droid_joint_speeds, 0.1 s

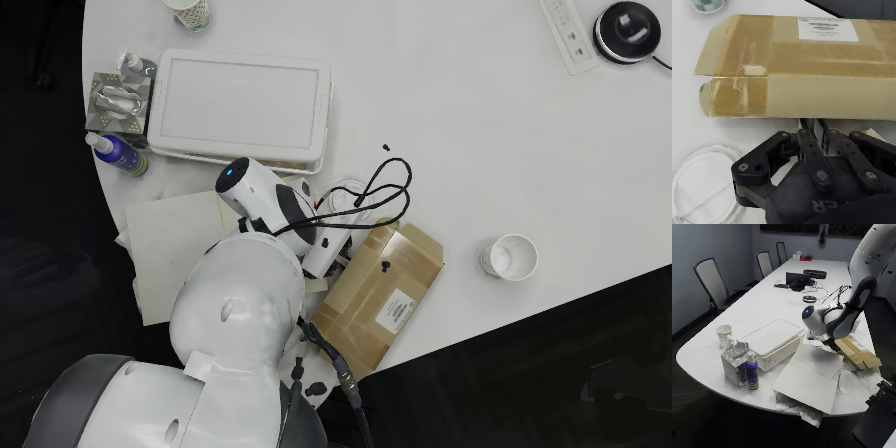R joints -4 57 5 -104 -58 128 -24, 502 -102 29, -21 -60 -77, -95 31 3, 16. Camera 464 -94 1011, 11 3 -99, 26 -96 0

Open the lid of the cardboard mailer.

[-0.01, -0.01, 0.01, -0.01, 0.00, 0.00, -0.01, 0.82]
